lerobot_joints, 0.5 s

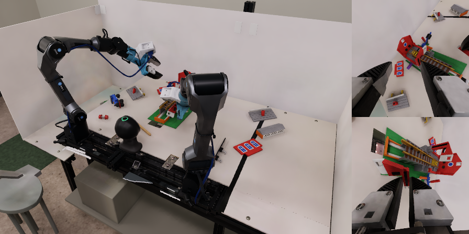R joints 35 77 -40 1 19 -71, 285 -71 243, 50 39 -77, 78 17 60, 16. L joints -18 79 -58 -35 26 70, 383 111 348, 66 -45 -60, -73 -59 -35, 69. Camera -543 -509 840, 71 40 -57, 49 -87 0
{"right_j1.pos": 35.3, "right_j2.pos": 77.2, "right_j3.pos": -40.5, "right_j4.pos": 1.3, "right_j5.pos": 18.5, "right_j6.pos": -71.5, "right_grip.pos": 17, "left_j1.pos": -18.0, "left_j2.pos": 79.5, "left_j3.pos": -58.4, "left_j4.pos": -34.9, "left_j5.pos": 26.0, "left_j6.pos": 69.9, "left_grip.pos": 73}

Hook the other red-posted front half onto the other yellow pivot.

{"right_j1.pos": 35.1, "right_j2.pos": 76.8, "right_j3.pos": -37.2, "right_j4.pos": 17.1, "right_j5.pos": 5.0, "right_j6.pos": -63.8, "right_grip.pos": 0, "left_j1.pos": -18.0, "left_j2.pos": 79.5, "left_j3.pos": -58.8, "left_j4.pos": -35.3, "left_j5.pos": 25.8, "left_j6.pos": 69.8, "left_grip.pos": 75}
